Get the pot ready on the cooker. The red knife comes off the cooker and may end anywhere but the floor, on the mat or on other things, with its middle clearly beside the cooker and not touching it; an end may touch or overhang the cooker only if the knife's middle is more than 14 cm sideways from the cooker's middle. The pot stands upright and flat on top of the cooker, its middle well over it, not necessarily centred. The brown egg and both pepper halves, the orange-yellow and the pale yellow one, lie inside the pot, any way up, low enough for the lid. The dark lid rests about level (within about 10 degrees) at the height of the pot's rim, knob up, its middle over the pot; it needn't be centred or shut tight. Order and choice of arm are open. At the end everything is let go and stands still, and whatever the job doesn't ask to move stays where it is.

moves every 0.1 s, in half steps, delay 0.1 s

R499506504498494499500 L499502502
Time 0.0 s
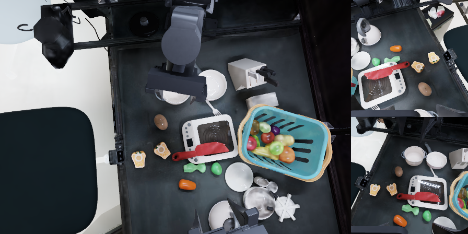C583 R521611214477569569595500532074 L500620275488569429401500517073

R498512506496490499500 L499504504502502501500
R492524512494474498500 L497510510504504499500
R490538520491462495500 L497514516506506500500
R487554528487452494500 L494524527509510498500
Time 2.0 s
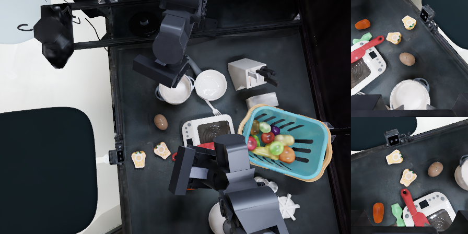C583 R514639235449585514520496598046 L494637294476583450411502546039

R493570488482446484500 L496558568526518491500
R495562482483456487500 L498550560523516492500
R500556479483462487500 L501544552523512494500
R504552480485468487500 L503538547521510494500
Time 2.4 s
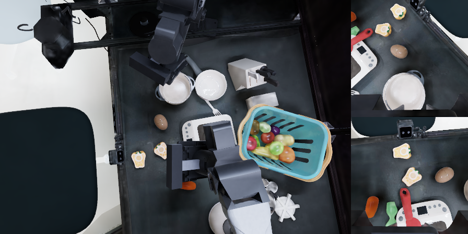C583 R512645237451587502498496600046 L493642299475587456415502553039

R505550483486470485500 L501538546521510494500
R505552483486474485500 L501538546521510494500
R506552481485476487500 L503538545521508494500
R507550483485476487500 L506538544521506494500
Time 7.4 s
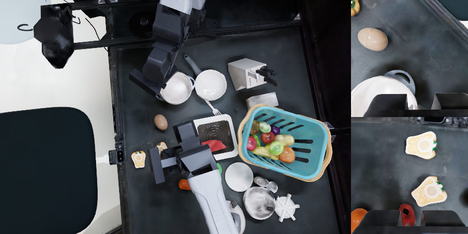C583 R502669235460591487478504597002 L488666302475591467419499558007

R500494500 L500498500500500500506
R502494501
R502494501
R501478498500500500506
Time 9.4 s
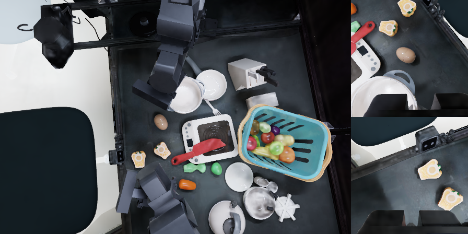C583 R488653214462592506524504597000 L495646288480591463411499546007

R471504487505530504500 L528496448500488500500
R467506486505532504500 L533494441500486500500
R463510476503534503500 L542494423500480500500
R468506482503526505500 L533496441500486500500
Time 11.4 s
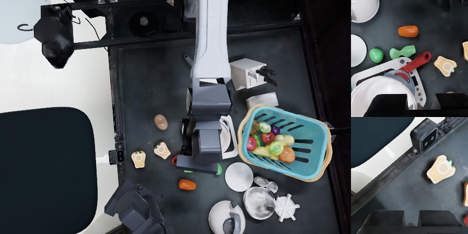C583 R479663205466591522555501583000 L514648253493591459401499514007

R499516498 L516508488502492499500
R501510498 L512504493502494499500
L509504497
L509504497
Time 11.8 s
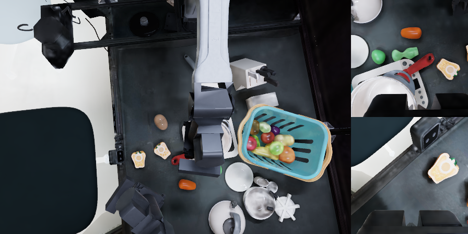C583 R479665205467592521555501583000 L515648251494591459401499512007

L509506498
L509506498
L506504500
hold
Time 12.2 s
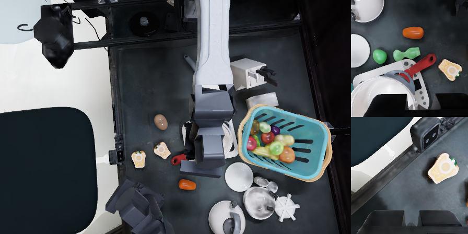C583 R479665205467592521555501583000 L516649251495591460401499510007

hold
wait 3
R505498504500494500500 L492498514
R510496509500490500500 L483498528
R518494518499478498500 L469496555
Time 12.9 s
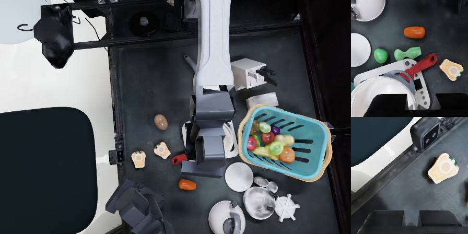C583 R479665205467592521555501584000 L516649251496592460400499510007

R525490527499470498500 L460492578
R529488530497466497500 L451474579492502500500
R526480531496462499540 L446462569485502502500
R523474528496458499540 L449464566483502501500
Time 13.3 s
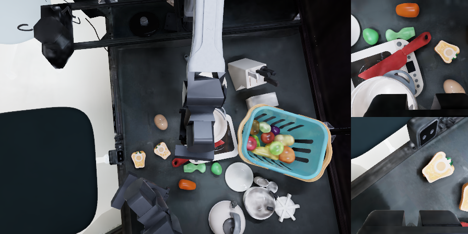C583 R483666208467593518548500588000 L512652262496594466400499509007

R524474524496458499534 L452474567487500502500
R527476521494456498512 L453482571489500501500
R532480520494456498500 L451486573489498501500
R530480519494456498500 L453486571489498501500
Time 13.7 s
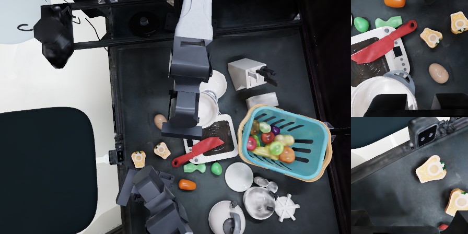C583 R487664215465593511531500595044 L504648275496593464401500510007

R534478525495452496500 L461486559489498501500
R537476528495446496500 L470488550491498502500
R542474534495442496500 L484494533494496500500
R547474531495440496500 L491500522
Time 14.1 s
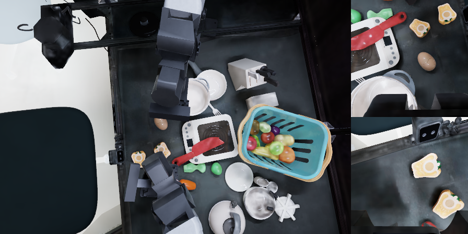C583 R492663221465594504511500599044 L498646284496592461401500510007

R546476527495440496500 L497502516
R542478521493442496500 L497502516
R533480510492452498500 L497502516
R525480506494458498500 L495500515
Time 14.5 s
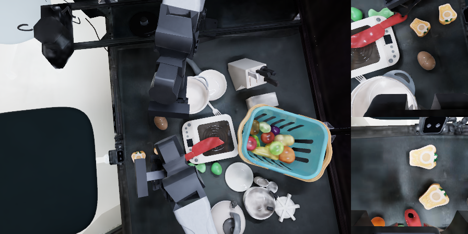C583 R498661229468595496487500599044 L498646285497592461400500508007

R523482501494464500500 L495498511
R520480502494470500500 L497496503
R517482505496474501500
R518482503496478501500
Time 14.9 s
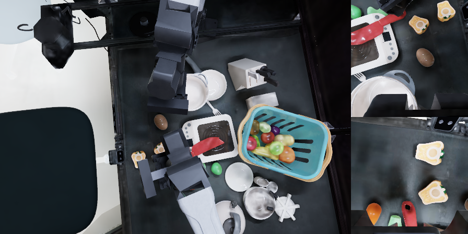C583 R502660231470595490471501596044 L497646287497592460400500509007

R513484500496482501500 L499500496
R512484502496484501500 L499500496
R513484504496484501500 L500500494
R513484506498484501500 L499500496
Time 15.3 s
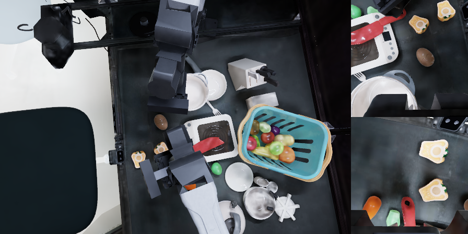C583 R503660232472595487464502593044 L497646287497592460400500509007

R512486502498488501500
R509486497498492501500
R506486495498494501500
R505486497
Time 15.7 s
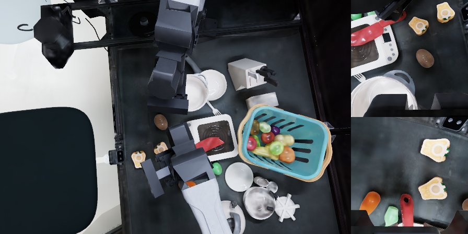C583 R504659233472595486460502592044 L497646286496591460400500509007

R505486497
R502488499
R502494499
hold
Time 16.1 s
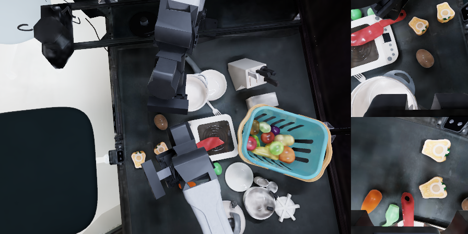C583 R505658233472595485458502591044 L497646286496591460400500509007

hold
hold
hold
hold
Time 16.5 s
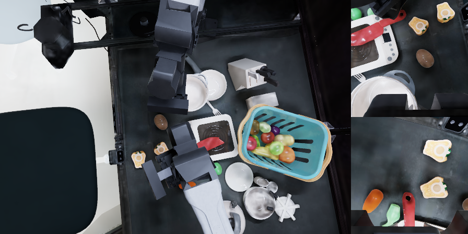C583 R505658233472595484458503591044 L497646286496591460400500509007

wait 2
R494506498
R491512495501498498500
R482532484501494496500
R472550477502490494500
R475558480502490494500
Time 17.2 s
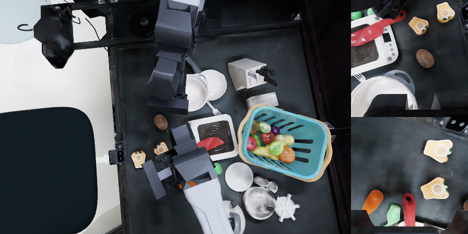C583 R505658233472595484458503591044 L497646286496591460400500509007

R475548492507492496500
R485536508513496500500
R495536511511498499500
R497530511511498499500
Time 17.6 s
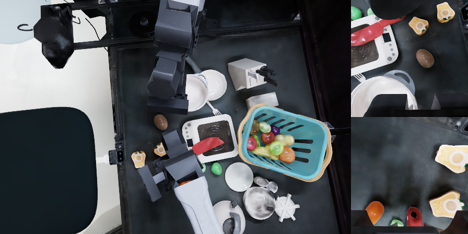C583 R501668228474594479454507589044 L497646286496591460400500509007

R496524513511498499500
R497522510509500498500
R498520506507498496500
R499516504506498495495
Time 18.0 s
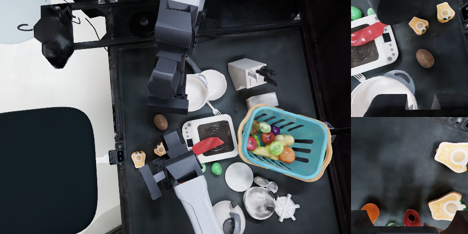C583 R501670229473594481454505589044 L497646286496591460400500509007

R501514502506500495495
R504512501506500495492
R504512501504500495492
R504512501504500495495
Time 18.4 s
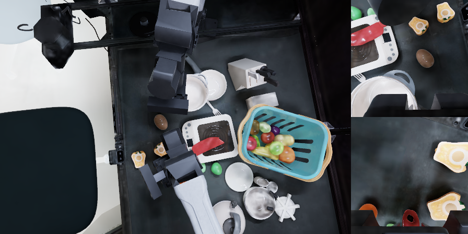C583 R501671229473595482454504589033 L497646286496591460400500509007

R504506501504500495492
R504504501503500497492
R502500501503500497492
R501498502502500499492
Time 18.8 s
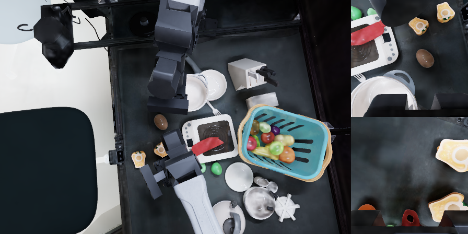C583 R501672229474595482454504589028 L497646286496591460400500509007

R499498502502500499495
R499496502502500501495
R499482502502500501506
R501466502
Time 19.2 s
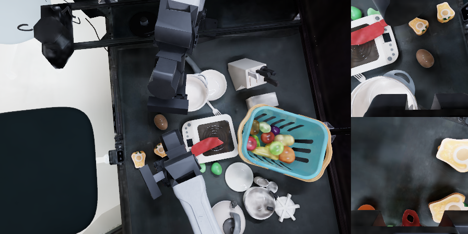C583 R501673229475595483454504588027 L497646286496591460400500509007

R499430498
R495394494
R492384491
R490390484
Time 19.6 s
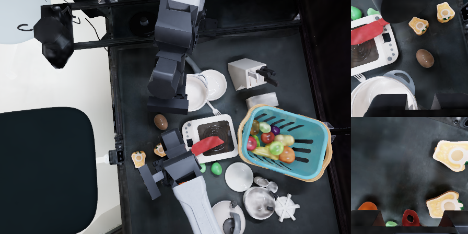C583 R501670230475595483454504588028 L497646286496591460400500509007

R497418476
R501442475
R501454482
R502456488
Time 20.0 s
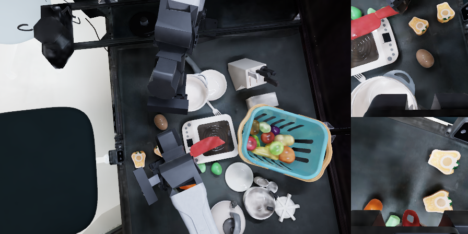C583 R500661230475595484453503588028 L497646286496591460400500509007

R500456492
R498456493
R499460496
R499470498
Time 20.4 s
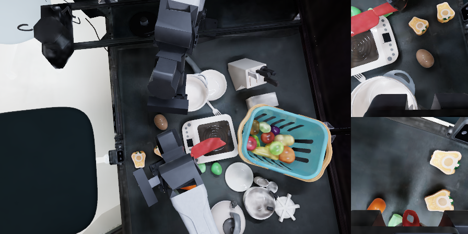C583 R500660229476595483454504588028 L497646286496591460400500509007

R499484498
hold
R499508498
R498508499
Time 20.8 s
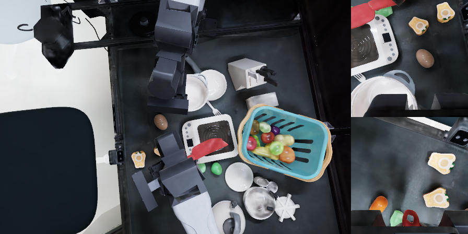C583 R500655229475595484454502589028 L497646286496591460400500509007

R498508499
R500508500
R500508500
R500508500
R501508498
R501506498
R501506498
R501506498
R501506498
R501506498
R501506498
R501506498
R501506498
R494504492498506501500
R488504486497512503500
R469500470496524507500
R451490460498534514500
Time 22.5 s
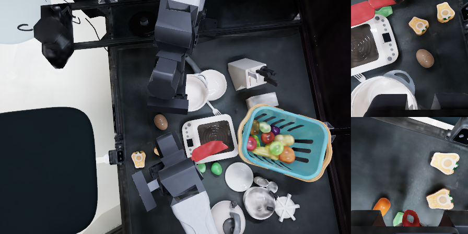C583 R500657226476595482457506590028 L497646286496591460400500509007

R434476457502542521500 L507500485
R424460460508548528500 L514500473
R425458471512548529500 L526500447
R429464479512548529500 L536494423
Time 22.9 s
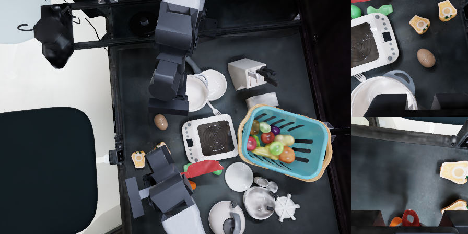C583 R494658216472594482473510596028 L498647286497592461400501509007

R435472488511542526500 L534482410493504504500
R438478490509540526500 L530478407490508505500
R439478488509538524500 L528480406490510505500
R440476484511536524500 L529482404492510506500
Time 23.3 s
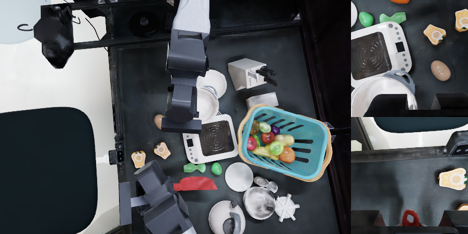C583 R488658210464593490493508599028 L506648275500593463400502506007

R439474481511536524500 L532486403492508506500
R438476483513538525500 L533486405494508505500
R441478488513538525500 L531488413494508505500
R440494486516542524500 L527508425496508505500
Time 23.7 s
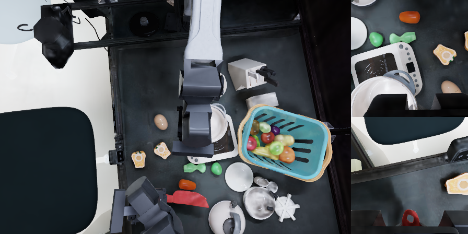C583 R481658203458591497508508599028 L512648260499592460400502506007

R436508485518548524500 L522530440499508504500
R445522494516540522500 L512542462501508504500
R455530509517532520500 L503538470496508505500
R465524531518522518500 L498522472492506506500
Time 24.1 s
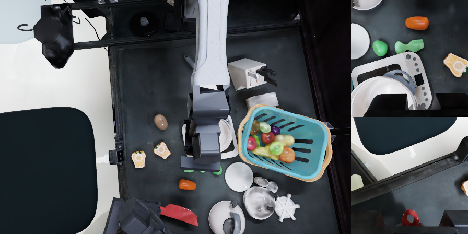C583 R475665194454589504524508597028 L516653254499593463400502508007

R474520538518516516500 L497516476490506505500
R478516537515510513500 L497516482494504505500
R482520530512506510500 L498516487494504505500
R489522524508504507500 L498512487496504505500
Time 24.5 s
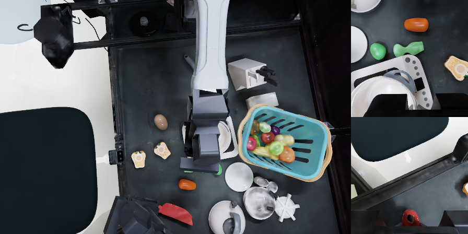C583 R472668196450586511530505595028 L516656253498592461400502509007

R492526519507502504500 L498510487496504505500
R495524515506502502500 L498506487497504503526
R495520515506502502500 L498506487497504503526
R495514517506502502500 L499506489497502503517
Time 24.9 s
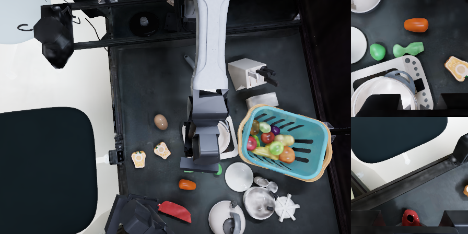C583 R472671196449585513530504595028 L516656252498592461400502509025

R495512515506502502500 L499506489
R498510514504502501516 L498490491
R498510514504502501516 L499474496499498504500
R498510512504502501511 L499442498499494502500
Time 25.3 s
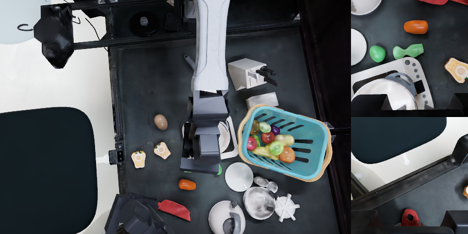C583 R471671197449585513530503595039 L516656251497591460400501509031

R498510512 L496412499499490502500
R499510510 L497402503501486502500
R500492506502504501500 L477424535506476502500
R503474505502506501500 L460452569510468501500
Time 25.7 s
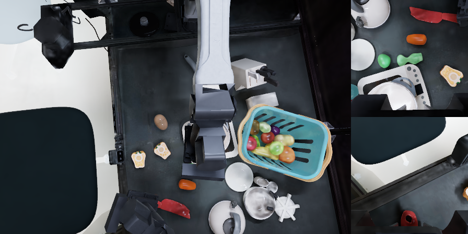C583 R471672198449585514531503595043 L516645248497589455400500506031

R501464504502506501500 L455470585512466502500
R503436509500512500500 L447470593509464498535
R506408514500516500500 L449468587501460498535
R508380521502520501500 L453474586499456496522
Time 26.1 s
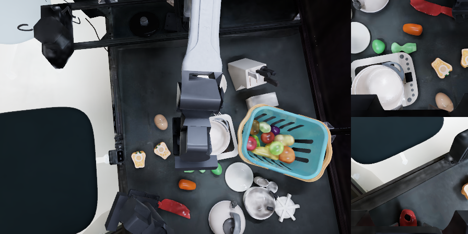C583 R472672198451586515534503594043 L508644257501592460400498494055

R520384546502526501525 L454484582499454496500
R538404562499532496525 L454490576497454495500
R556430571496534493514 L455496578497454495500
R549458544493526489500 L474490559495462496500
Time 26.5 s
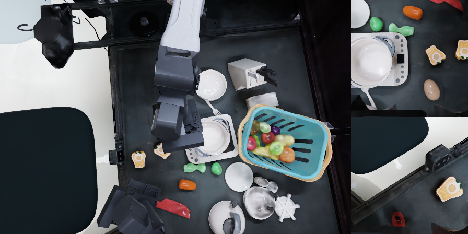C583 R472658207452584523545501589069 L499645268508592463402499478066

R549484540489522488500 L477492554495464496500
R548502542486522485500 L475496555493462496500
R552504557485526487500 L469504568495460494500
R544496549488522490500 L472498556495468496500
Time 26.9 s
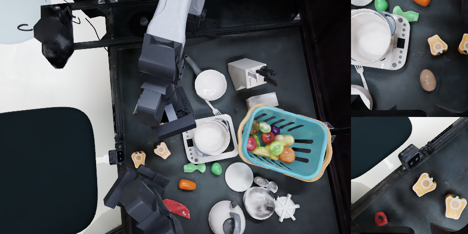C583 R478656216459587527556501583068 L493648276514593465407501464066

R544488549492520491500 L475498549493468496500
R536486540492518491500 L485500543493468496500
R533488541492518493500 L488502547493468496500
R533490537492516493500 L487500544495474496500
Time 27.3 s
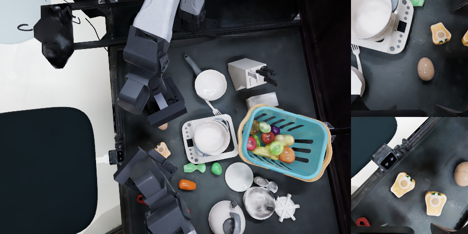C583 R484657226465589529565501576068 L486652282519592467411501454066

R533492529490516493500 L489496536493476496500
R526490518492512493500 L496490528493480496500
R519488512493508496500 L501488525493482496500
R519488508493508496500 L505488525495486496500
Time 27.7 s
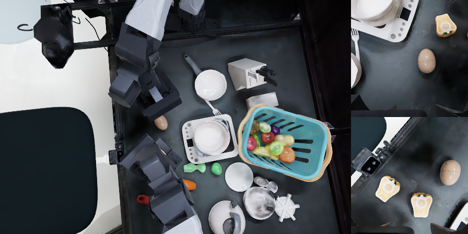C583 R487658232469590530570501571068 L483655286522592468416501446066

R518486510493508496500 L505488525495488496500
R517488513493508496500 L505488525495488494500
R519488512495508496500 L503486524495490494500
R517488512495508496500 L503486524495490494500
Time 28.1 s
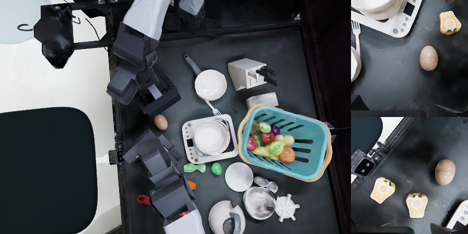C583 R489658234471591530572501569068 L481656288523592469418501443066

R515488505494506498500 L506486521495492494500
R512486502494504498500 L511486520495494494500
R509486498 L512484516495494494500
R507486496 L512482514495496494500
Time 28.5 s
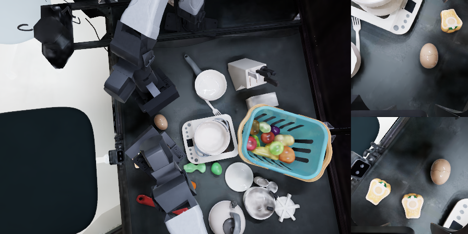C583 R490658236472591529574501568068 L481657289524592469419501441066

R507488498 L511480512495496496500
R507488498 L511480512495496496500
R505488497 L509482511
R503494497 L508488509
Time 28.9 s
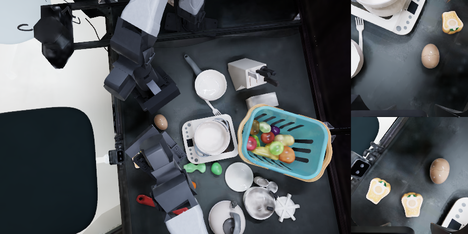C583 R490657236472592529574501567068 L481655290525591468420501440066

R501498496 L506498506
L503502503
hold
hold
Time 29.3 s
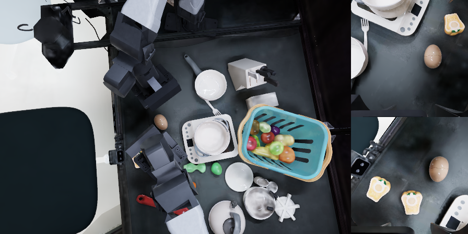C583 R491657235473592528574502567068 L482654291526591468421502439066

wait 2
R493508508
R490516514
R479536529
R469552541
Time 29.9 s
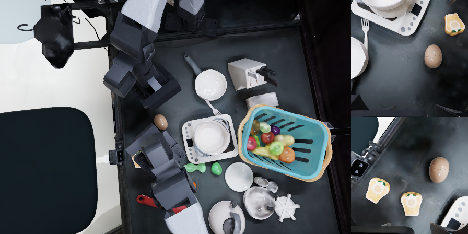C583 R491658236473593527574502567068 L482654291527591468421502439066

R469556539
R472554529508500502500
R479538521509500505500
R482528519511500505500
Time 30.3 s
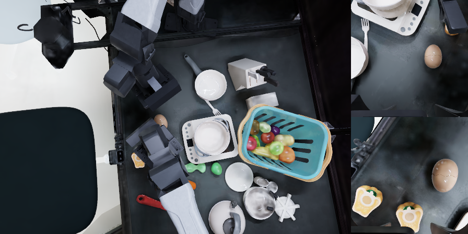C583 R489667240475594525575503566068 L482654291527591468421502439066

R488530511508498502500
R491536502
R494536498
R494532498
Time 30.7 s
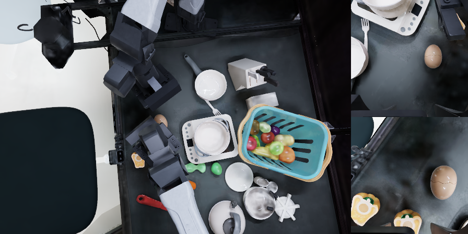C583 R487669242473592528575502566068 L482654291527591468421502439066

R494526498
R494522498
R497520497
R497520497
